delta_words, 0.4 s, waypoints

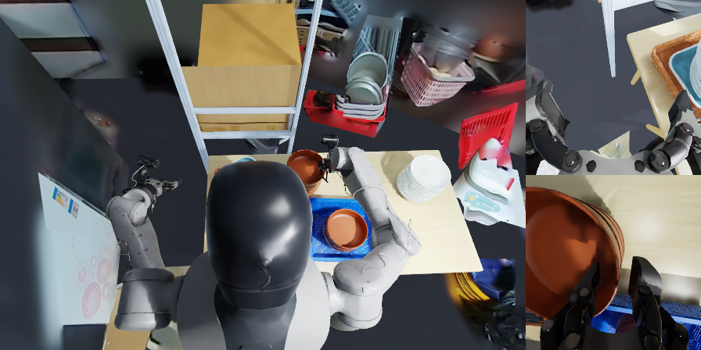R 287 1084 588, -12 92 37, 99 11 5, 36. L -362 993 489, 20 58 79, 97 1 -25, 121. Camera 1246, 1 89 45, 100 -2 0

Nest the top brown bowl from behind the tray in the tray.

R right 2 down 9 near 1 ccw 1 open 1
